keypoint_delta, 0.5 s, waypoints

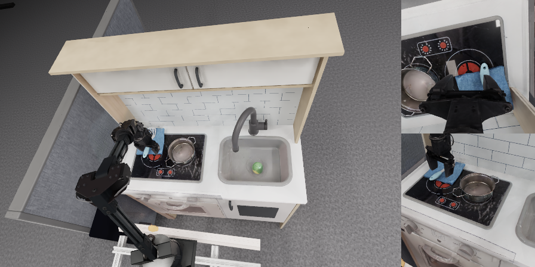R -329 704 366, 0 100 -3, -95 1 31, 52. Camera 764, -17 85 50, 98 19 0

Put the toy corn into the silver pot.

R690494421494501482505500524
